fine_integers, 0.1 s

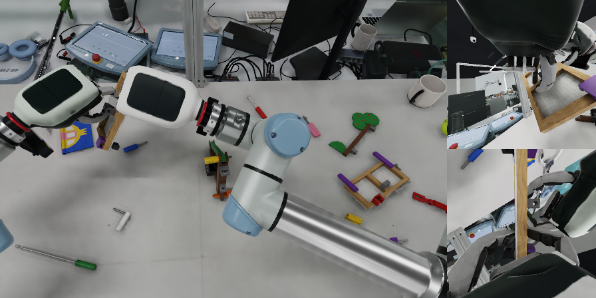R 656 170 267, 63 52 -58, -6 77 63, 17, tips 23 111 202, 29 141 203, 11 102 144, -14 105 142, -31 108 141. L 695 223 209, 46 -48 -75, 57 -49 66, 14, tips -28 104 208, -30 133 209, -15 98 148, 10 103 143, 26 109 141. Camera 189 -13 804, 52 -6 -85, -5 -100 4
65643,16995,26651,2270,23145,8507,1698,2331,11109,20168,2900,14121,20293,1097,10229,14419,-1399,10459,14214,-3139,10785,14121,69461,22281,20900,22301,9979,3068,1409,-2777,10368,20785,-3045,13289,20870,-1452,9792,14794,978,10332,14338,2643,10858,14054

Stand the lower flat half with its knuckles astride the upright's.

65643,16995,26651,2272,23151,8500,0,2339,11084,20184,2900,14125,20295,1097,10229,14417,-1398,10459,14211,-3139,10785,14119,69291,22600,21119,22256,10076,3111,3024,-2832,10185,20898,-3117,13782,21078,-1452,9792,14791,972,10330,14314,2641,10857,14047
